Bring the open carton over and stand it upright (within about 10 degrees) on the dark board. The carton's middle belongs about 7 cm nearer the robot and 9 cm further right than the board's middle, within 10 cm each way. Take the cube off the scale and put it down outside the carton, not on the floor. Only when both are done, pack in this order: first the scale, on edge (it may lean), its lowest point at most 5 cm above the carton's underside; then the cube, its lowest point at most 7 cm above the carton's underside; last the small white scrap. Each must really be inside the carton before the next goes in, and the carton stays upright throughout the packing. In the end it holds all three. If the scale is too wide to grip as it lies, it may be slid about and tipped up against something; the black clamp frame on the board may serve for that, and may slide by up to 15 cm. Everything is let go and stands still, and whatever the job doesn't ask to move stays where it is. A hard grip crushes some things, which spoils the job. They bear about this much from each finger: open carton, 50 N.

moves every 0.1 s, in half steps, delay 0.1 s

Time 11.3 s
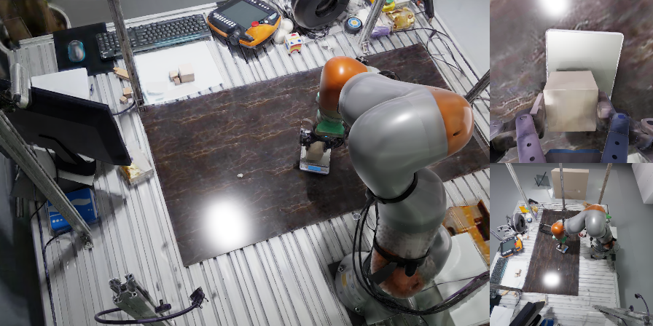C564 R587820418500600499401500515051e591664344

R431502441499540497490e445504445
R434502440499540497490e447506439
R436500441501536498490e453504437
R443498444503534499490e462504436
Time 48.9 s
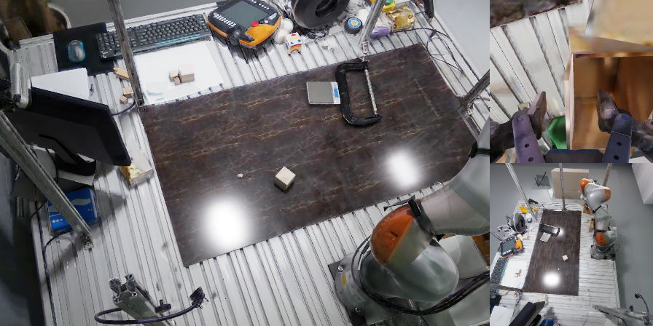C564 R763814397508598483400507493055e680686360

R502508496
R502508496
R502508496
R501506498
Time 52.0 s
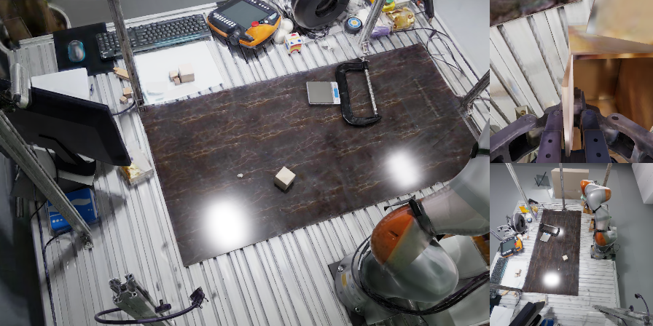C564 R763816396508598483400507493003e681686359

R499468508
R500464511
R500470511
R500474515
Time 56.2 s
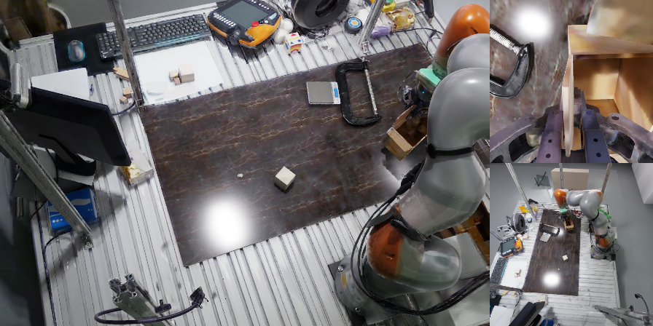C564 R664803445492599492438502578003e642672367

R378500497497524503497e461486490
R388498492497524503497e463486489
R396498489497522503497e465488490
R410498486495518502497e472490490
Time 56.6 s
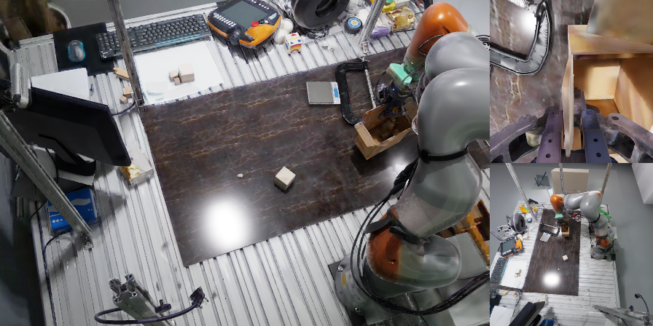C564 R641803445489599491455503589003e634669365

R421500487495516502497e475492492
R433500485495514502497e479494493
R447500487497512501497e483494493
R463500491498508499497e488494493
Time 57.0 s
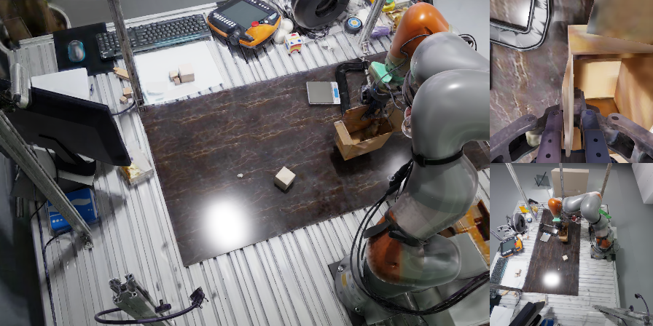C564 R627803442486598489466506594003e630668364

R476500494e493498497
R490502498e498500499
R499502497
hold
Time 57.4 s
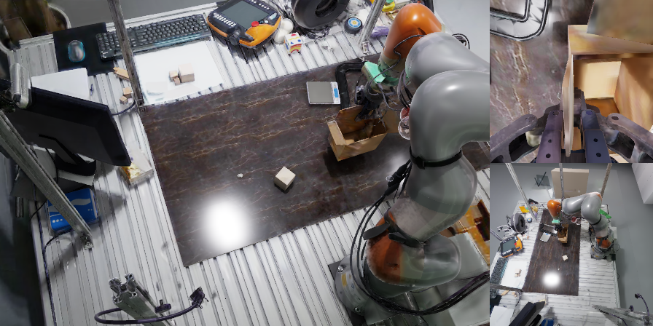C564 R622803441486598489468506595003e628667363

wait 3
R503512499
R502524501
R501532498
R500534496
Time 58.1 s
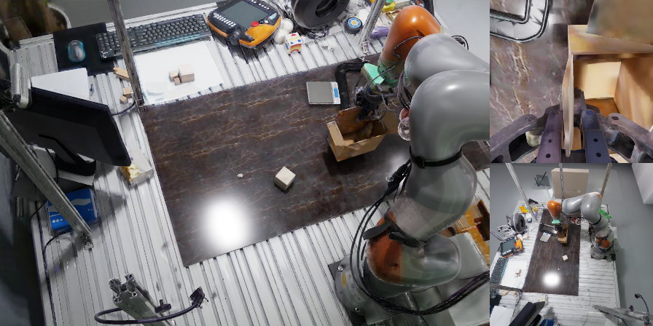C564 R623805442486598489469506595003e628667364

R500534496
R499534497
R499534497
R499524497
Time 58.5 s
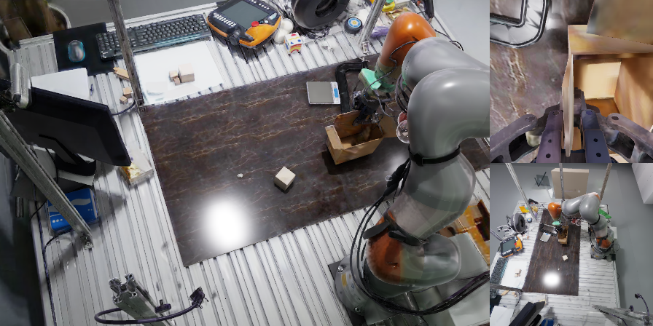C564 R623812442486599489469506595003e629669366

R501512498
R501508498
R500512500
R499510497
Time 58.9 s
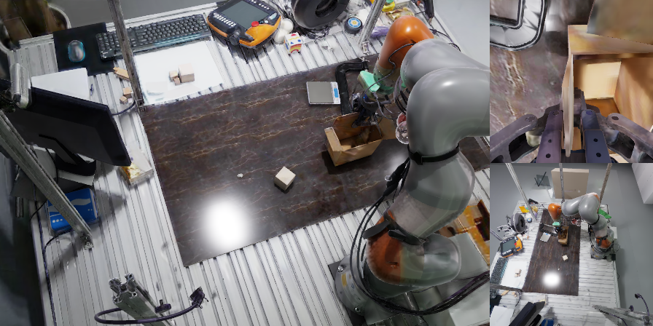C564 R623814441486598489469506595003e629670368

R499506497
R498502499499500502537
R498502499499500502537
R501502498500500500536
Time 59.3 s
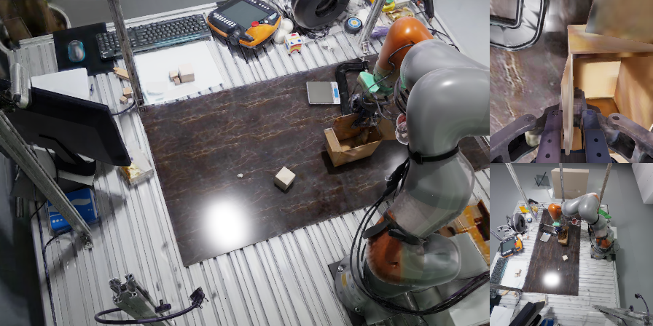C564 R623814441486598489469506595011e629670368

R501502498500500500524
R500500500500500500512
hold
hold
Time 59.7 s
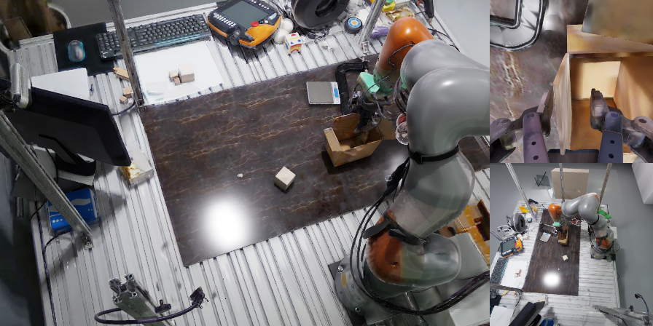C564 R623815441486598489469506595040e629670368

hold
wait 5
R502488501500500500520
R504478502500500500520
R504470506500500500518
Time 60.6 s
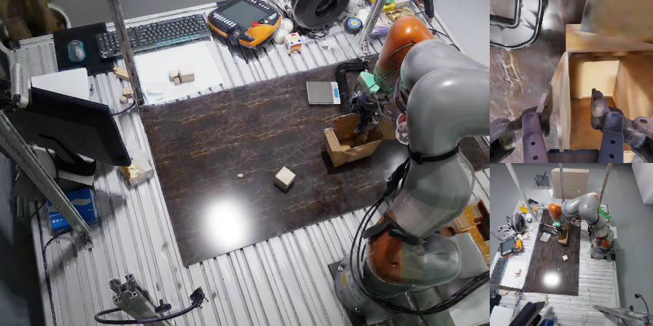C564 R623813441486598488469507595054e629670367

R506468507500500500506
R508468508
R510468506
R508476506
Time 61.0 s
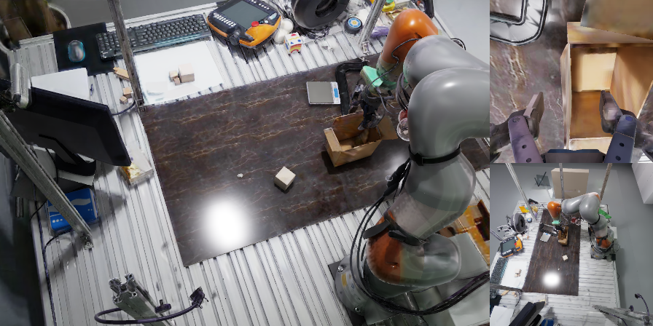C564 R623808442486598488468507595060e629669366

R508476506503500499519
R509472504502500501519
R508468506500502500518
R508468506500502500506
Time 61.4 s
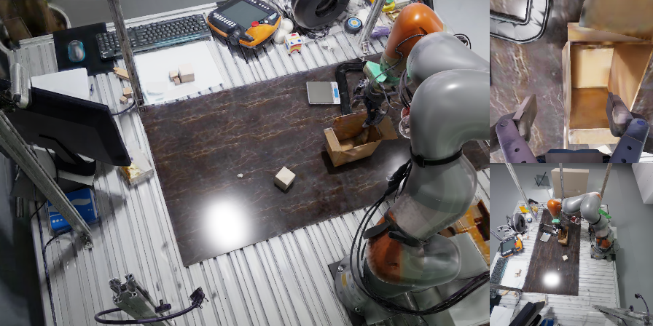C564 R624803442485598488468507595076e629668364

R508470506
R508468506
R508476506
R507478505503486499500
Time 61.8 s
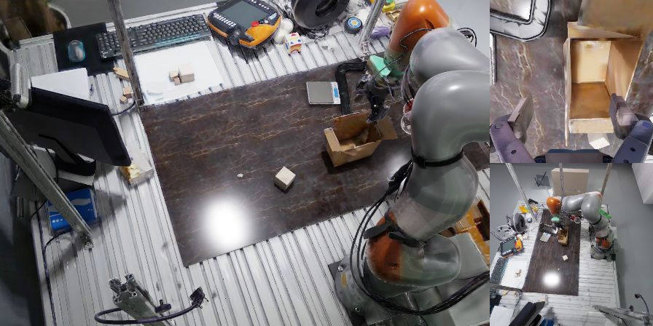C564 R625797443485598488468507595079e629667363

R506476500501472498500
R501472503500468500500
R498474504502466501500
R501476503500466500500
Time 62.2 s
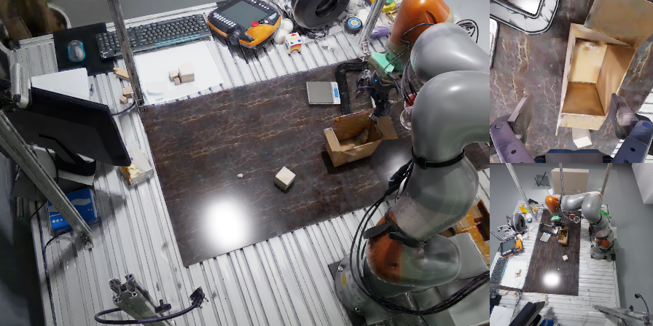C564 R625792443488598486450506587079e629667363

R502476501500468500500
R500476504502468501500
R499476502500466500500
R501474503500466500500
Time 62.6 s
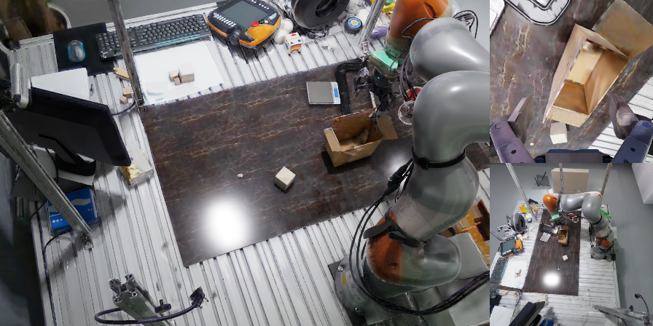C564 R626787443492598484431506572079e630667363

R498476504500466500500
R499476502500466500500
R499476502500466500500
R497486501500482500500
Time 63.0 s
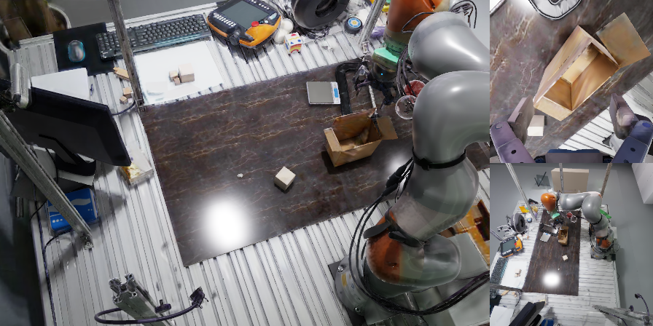C564 R626782443496598482415506552079e630667363

R497496503
hold
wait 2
R495510513503498499500e496506509
R485540546503488497500e485524537
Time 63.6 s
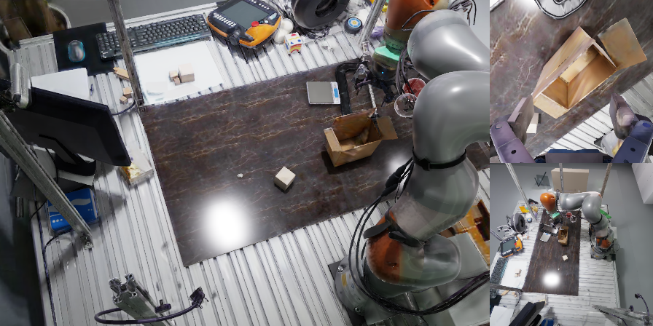C564 R626781444497598482412506548079e629668364

R470580587507478494500e467554575
R452622616508468490500e445584605
R434652628507460488500e424608616
R417668626507456483500e405628614
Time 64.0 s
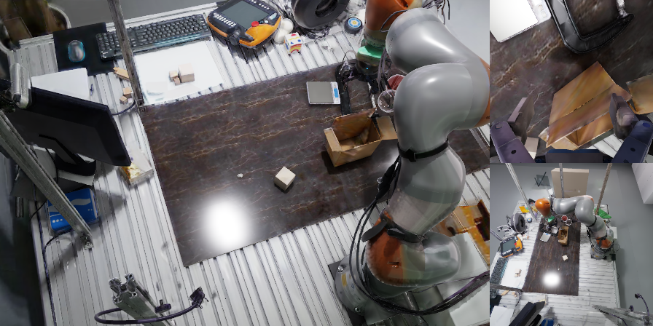C564 R620796463504599489406508532079e622678377

R410674612508454482500e395634595
R407660589507456483500e396628572
R424630564504464484500e415608547
R450584538503476488500e444572526
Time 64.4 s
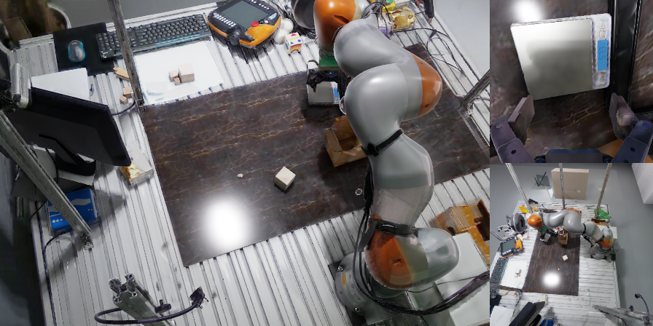C564 R603826484517598498402517504079e605700393

R477540514502490494500e474532511
R498510506
R504500502
hold
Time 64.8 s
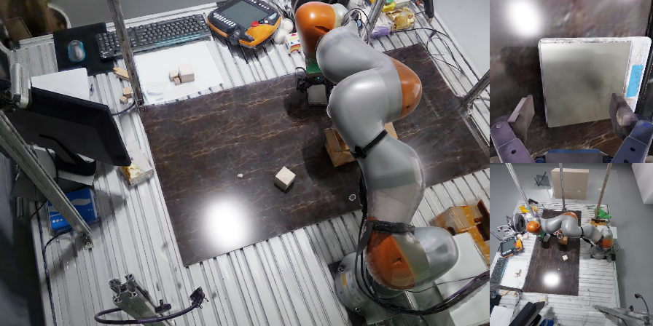C564 R598834487521598501402521497079e599708396

hold
R503498503
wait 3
R502504501
R502508501
R503512499
R503514497
R504514495
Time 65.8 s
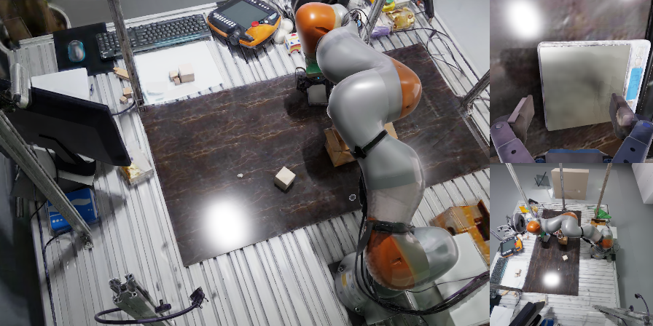C564 R598834488521598502402521497079e598708396

R503514497
R505510498
R505510498
R504508500
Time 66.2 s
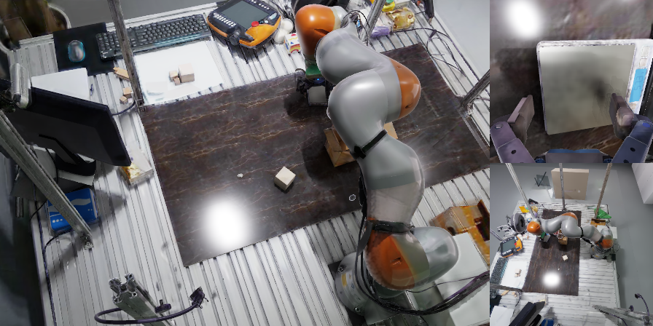C564 R599836488521598502402521497079e598709396

R505510498
R505510498
R505510498
R505510498
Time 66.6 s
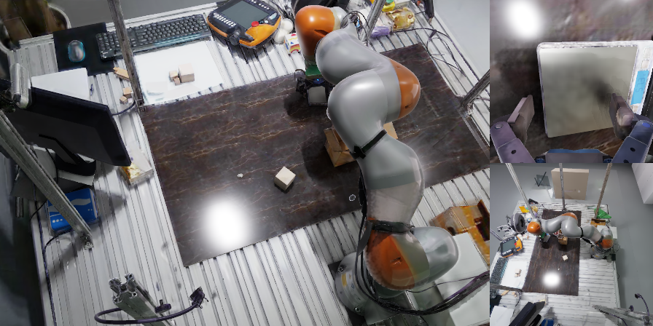C564 R599837488521598502402521497079e598709397

R505508498
R505508498
R505508498
R505510498
